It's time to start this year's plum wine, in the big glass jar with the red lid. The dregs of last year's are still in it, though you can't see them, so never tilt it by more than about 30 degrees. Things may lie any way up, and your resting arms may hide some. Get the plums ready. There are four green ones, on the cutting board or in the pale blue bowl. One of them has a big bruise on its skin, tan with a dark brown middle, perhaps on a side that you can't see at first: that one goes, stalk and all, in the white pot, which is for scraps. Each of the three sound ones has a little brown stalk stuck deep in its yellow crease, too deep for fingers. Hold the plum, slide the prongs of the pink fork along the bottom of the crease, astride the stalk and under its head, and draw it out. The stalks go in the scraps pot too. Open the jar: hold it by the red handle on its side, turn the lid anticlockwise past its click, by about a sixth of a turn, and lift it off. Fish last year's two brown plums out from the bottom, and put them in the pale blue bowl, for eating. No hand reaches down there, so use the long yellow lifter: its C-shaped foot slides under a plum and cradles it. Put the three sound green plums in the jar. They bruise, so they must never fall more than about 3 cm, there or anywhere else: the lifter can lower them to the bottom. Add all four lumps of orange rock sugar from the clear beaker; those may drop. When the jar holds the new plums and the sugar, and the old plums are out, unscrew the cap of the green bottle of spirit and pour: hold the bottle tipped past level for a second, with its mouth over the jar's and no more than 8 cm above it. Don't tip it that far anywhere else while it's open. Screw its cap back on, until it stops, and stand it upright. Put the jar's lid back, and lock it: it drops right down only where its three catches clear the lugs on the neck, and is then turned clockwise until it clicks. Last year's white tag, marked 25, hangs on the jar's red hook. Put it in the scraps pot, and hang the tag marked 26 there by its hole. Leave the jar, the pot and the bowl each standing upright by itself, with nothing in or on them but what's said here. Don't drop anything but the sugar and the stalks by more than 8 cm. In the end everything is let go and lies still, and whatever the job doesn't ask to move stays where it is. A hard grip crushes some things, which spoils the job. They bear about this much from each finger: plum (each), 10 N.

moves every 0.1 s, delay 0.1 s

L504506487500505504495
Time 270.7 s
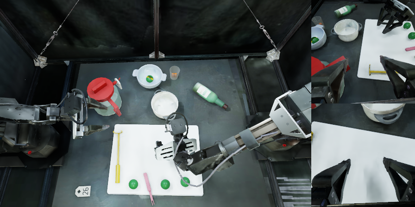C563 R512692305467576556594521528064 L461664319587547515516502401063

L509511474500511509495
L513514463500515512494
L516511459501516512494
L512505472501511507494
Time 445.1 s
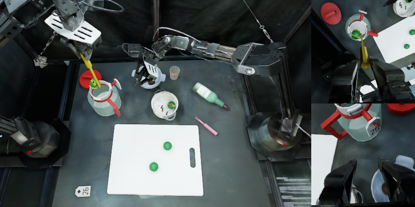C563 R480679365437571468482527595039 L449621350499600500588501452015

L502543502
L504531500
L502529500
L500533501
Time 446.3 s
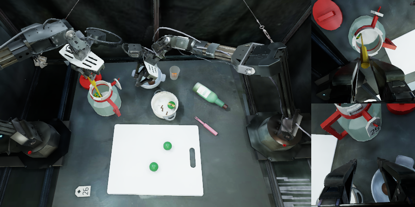C563 R480679365437571468482527595039 L442654354499600500588501453015

L503513500
L503512500
L503509500
L504507500
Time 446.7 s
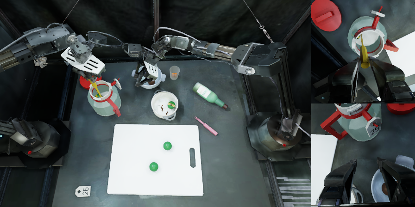C563 R480679365437571468482527595039 L442658354499600500588501453015

L503505500
L503505500
L503505500
L504505500
L507504497
L511502495
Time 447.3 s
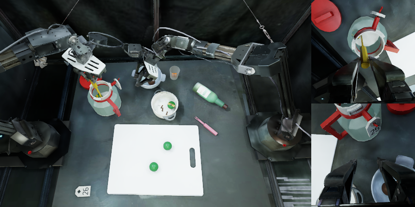C563 R480679365437571468482527595039 L442659354499600500588501453015

L513500493
L516499492
L517498491
L518497491
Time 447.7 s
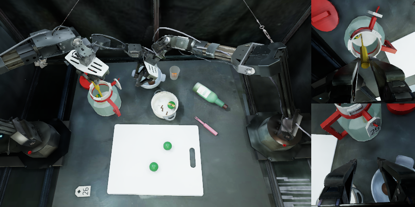C563 R480679365437571468482527595039 L445659353498600500588502453015

L515492492
L512488494
L509489497
L507489499
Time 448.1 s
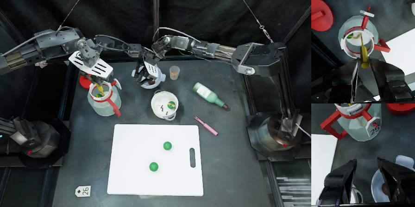C563 R480679365437571468482527595039 L448658350498600499588501453015

L506489499
L505488499
L505488499
L504488499
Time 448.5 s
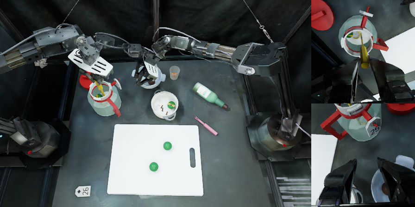C563 R480679365437571468482527595039 L449655350498600499588501453015

L504490499
L504493499
L505494499
L505495499
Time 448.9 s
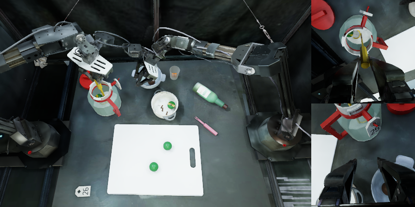C563 R480679365437571468482527595039 L449654350498600499588501453015

L505495499
L504495499
L503497499
L502498499
hold
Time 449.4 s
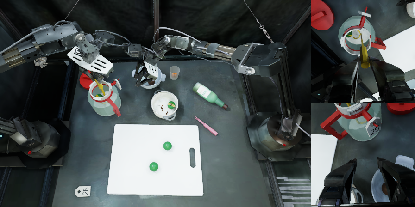C563 R480679365437571468482527595039 L449653350498600499588501453015

hold
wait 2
L500489500
L499479500
L498465501
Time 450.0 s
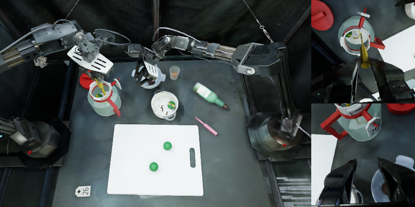C563 R480679365437571468482527595039 L450651350499600499588501453015

L497455502
L497449501
L497447501
L499452500500501501490
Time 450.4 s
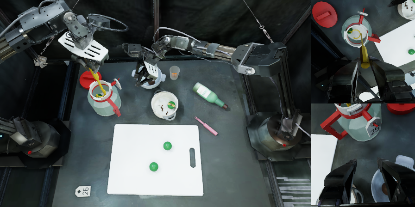C563 R480679365437571468482527595039 L450634350500600500588500453015

L501456499500502501490
L508469490500508501490
L516480481500513501490
L524491474499516501490
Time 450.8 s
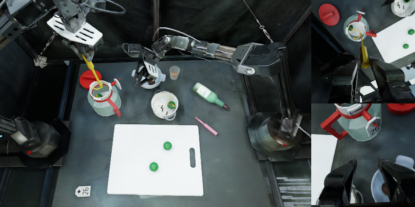C563 R480679365437571468482527595039 L451620348500600500586500449015

L527497471499517501490
L528500471500516501490
L528502470500515501490
L528504470500513501490
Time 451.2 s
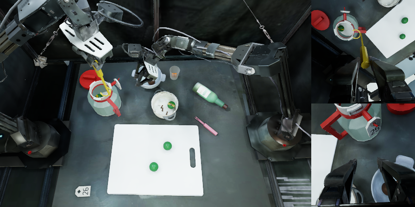C563 R480679365437571468482527595039 L461618338500600500575500434015

L528506471500513501490
L519505481500508501490
L519506481500508501490
L522508478500508501490
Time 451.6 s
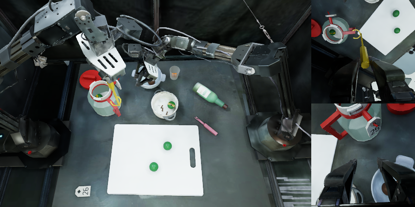C563 R480679365437571468482527595039 L470619329500600500565500424015

L527510472500510501490
L520507479500508500490
L520509480500507500490
L522510479500508500490
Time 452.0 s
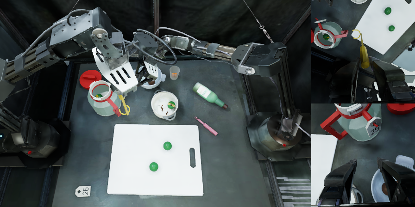C563 R480679365437571468482527595039 L478621321499600500557500418015

L527513472500510500490
L519509479500508500490
L519510480500508500490
L522512479500509500490
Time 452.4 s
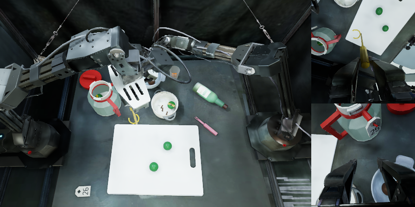C563 R480679365437571468482527595039 L486625313499600500549500413015

L526515474500510501490
L518510480500508500490
L517511480500508500490
L520513479501509500490
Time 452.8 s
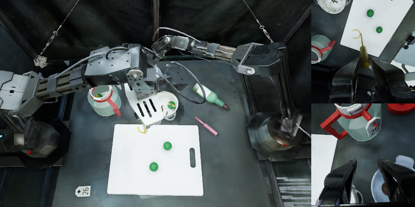C563 R480679365437571468482527595039 L494629306499600500540500408015

L525517475501511500490
L517511480500509500490
L516512481500509500490
L519515481500510500490
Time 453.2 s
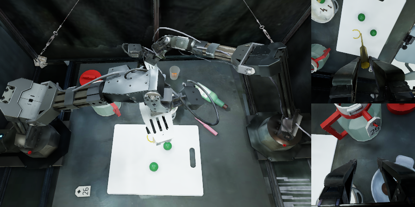C563 R480679365437571468482527595039 L502634298499600500530501405015

L522519477500512500490
L514513482500509500490
L513515482500510499490
L516518482500512499490
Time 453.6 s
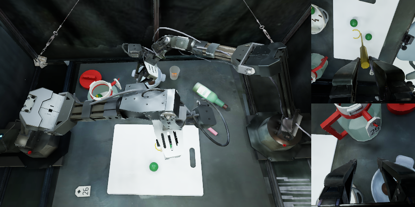C563 R480679365437571468482527595039 L509640291498600500519501402015

L518521482500513499490
L512522485500510499490
L506520491500507499490
L503517496500504499490
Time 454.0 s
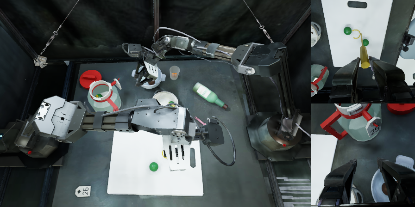C563 R480679365437571468482527595039 L515649286498600500507500400015

L500508499500503499490
L498502501
L497499501
L497497501
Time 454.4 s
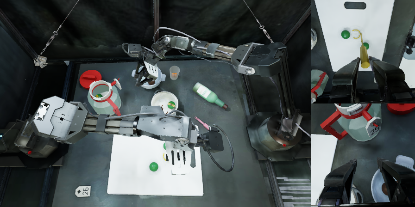C563 R480679365437571468482527595039 L516656285497600500504501400015

L497497501
L497497501
L497497501
L497495501
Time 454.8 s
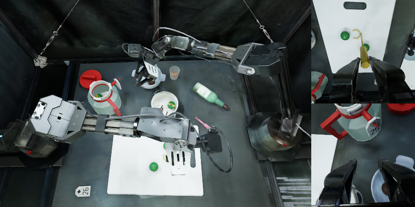C563 R480679365437571468482527595039 L516659285497600500504501400015

L497493501
L497493501
L497493501
L497493501
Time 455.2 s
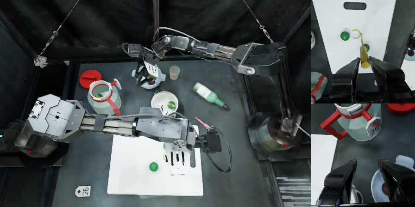C563 R480679365437571468482527595039 L516659285498600500504500400016

L497493501
L497493501
L498494500
L499495500
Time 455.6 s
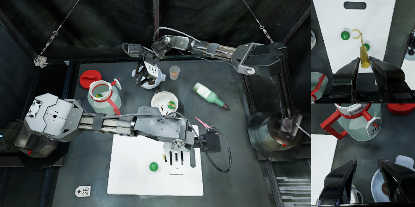C563 R480679365437571468482527595039 L515659285498600500504500400016

hold
hold
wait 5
L500502503
L501503505
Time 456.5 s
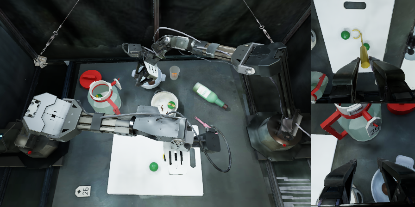C563 R480679365437571468482527595039 L515658285499600500503500400016

L501504506
L501504507
L501503507
L501502506
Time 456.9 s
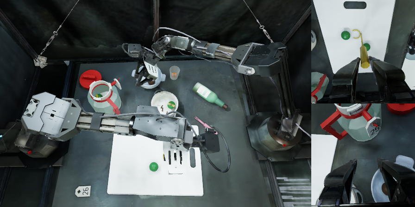C563 R480679365437571468482527595039 L515659286499600500502500400016

L501500508
L501500512
L501501515
L501501516
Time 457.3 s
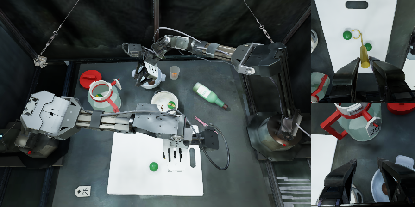C563 R480679365437571468482527595039 L515659288499600500502500400016

L501501511
L501500509
L501500509
L501501510
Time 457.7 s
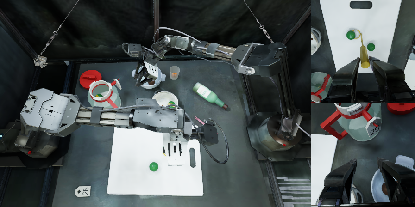C563 R480679365437571468482527595039 L515659291499600500502500400016

L501501512
L501501512
L501501511
L501501508
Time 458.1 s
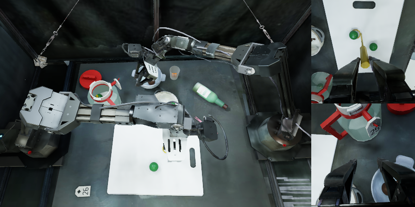C563 R480679365437571468482527595039 L515659294499600500502500400016

L501501505
L500501503
L501501503
L501501503
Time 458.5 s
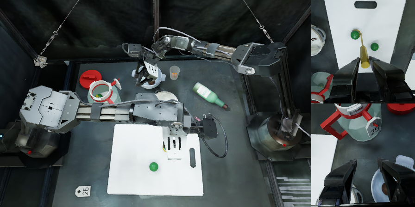C563 R480679365437571468482527595039 L515659295499600500503500400016

L501501503
L501501502
L500501502
hold
hold
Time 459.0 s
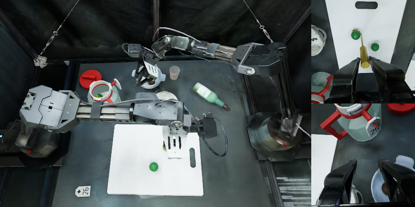C563 R480679365437571468482527595039 L515659295499600500503500400016

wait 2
R505501502500499495500 L500493500
R510501504499497491500 L500488500
R513500506499496488500 L500483501
R515499509500496487500 L500482501
R511499508501497492500 L492478508500503500490
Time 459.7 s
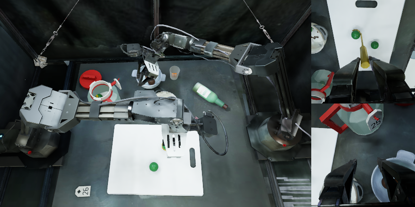C563 R483680366446577465481530594039 L514655296499600500503500400016

R505499506501499496500 L485474514500506500490
R501499504 L483473516500506499490
R500499503 L479475518500505499490
R500498502 L476478519500505500490
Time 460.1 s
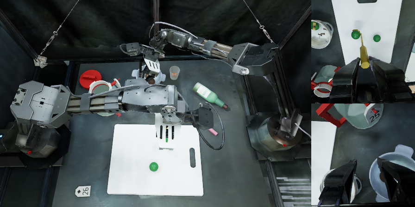C563 R485680367451580464481530593039 L509647300499600500496500400016

R500499502 L473477522500505501490
R500498502 L482485515500503501490
R500498501 L482487515500503501490
L478487517500504501490
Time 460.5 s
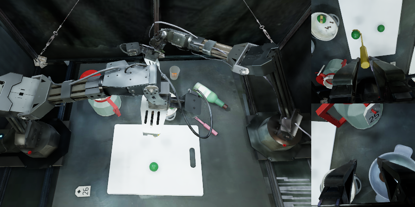C563 R485680367451580465481530594039 L501639306500600501490501400016

L473483521500505501490
L481488516
L481491516500503501490
L478491517500504502490
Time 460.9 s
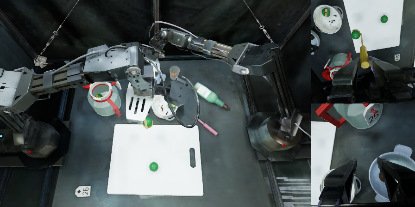C563 R485680368451580465481530594039 L493633311501600501485501401016

L473487522500505502490
L482492517
L481494517500502502490
L478494518500504502490
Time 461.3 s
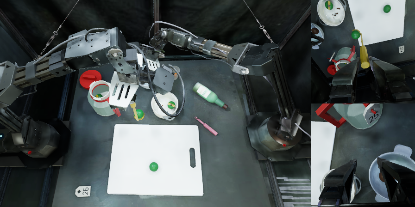C563 R485680368451580465481530594039 L485627318501600501480501402015

L472490523500504502490
L481495517
L481496517500503502490
L478497519500505502490
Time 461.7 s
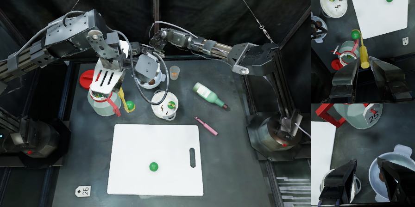C563 R485680368451580465481530594039 L476623324501600501475502403015

L473494524500504502490
L482499518
L482501518499503503490
L478501521499505503490
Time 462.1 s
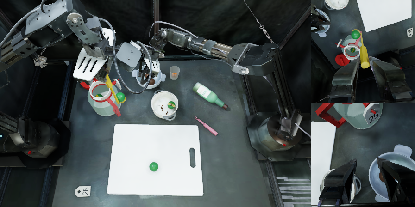C563 R485680368451580465481530594039 L467620330502600502470502405015

L473499526499505503490
L482501518499502503490
L482504518499503503490
L479507520499506503490
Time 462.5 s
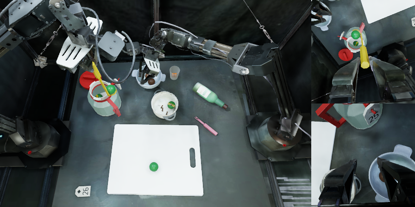C563 R485680368451580465481530594039 L458617337501600502464503407015

L473507526499507503490
L483507519499503502490
L485512517498504503490
L484518518498507503490
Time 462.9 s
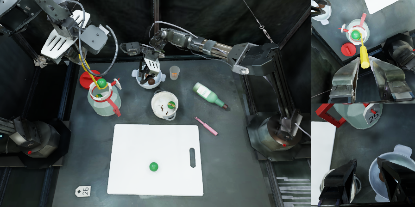C563 R485680368451580465481530594039 L449617343501600503458503409015

L488529516498505503490
L496537510
L503545504498500502490
L505548502
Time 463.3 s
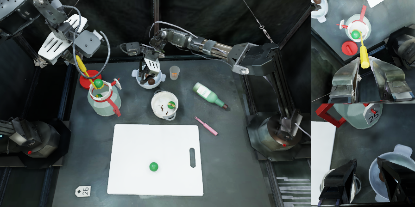C563 R485680368451580465481530594039 L444625347501600503453503412015

L504535502498500502490
L505533504498500503490
L506536507498500503490
L511540513498500503490
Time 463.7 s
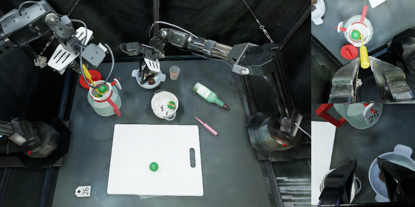C563 R485680368451580465481530594039 L444635347502600503453504412015

L514541520498500503490
L512540517497500503490
L509539512497500503490
L506537506497499503490
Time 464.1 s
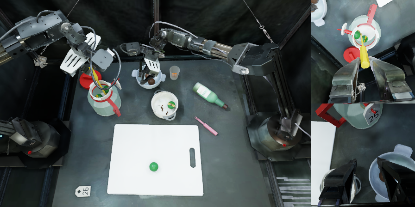C563 R485680368451580465481530594039 L447646353502600504452504412015

L504536502497500503490
L503530501497500503490
L503525501497499503490
L502521501497499503490
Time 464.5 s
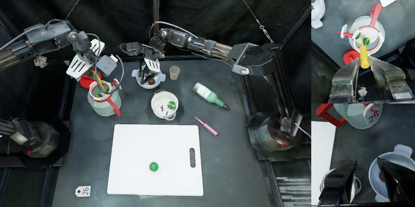C563 R485680368451580465481530594039 L448653354502600504452505412015

L502520501497499503490
L502517500497499503490
L502515500497500503490
L502513500497500503490
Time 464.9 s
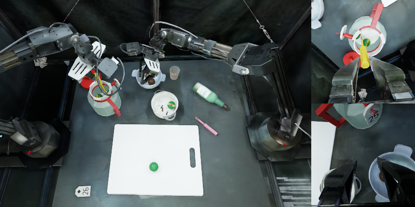C563 R485680368451580465481530594039 L448656354502600504452505412015

L501512500497499503490
L501512500497499503490
L501512500497499503490
L499509495498500503490
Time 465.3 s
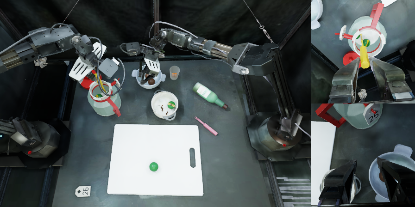C563 R485680368451580465481530594039 L448657354501600503452503412016

L496505491
L494502488
L494500486
L494498485
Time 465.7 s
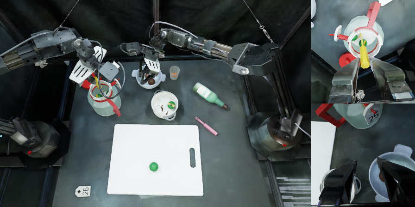C563 R485680368451580465481530594039 L446659352499600501453501412016

L495497484
L497493486
L498490489
L499491493
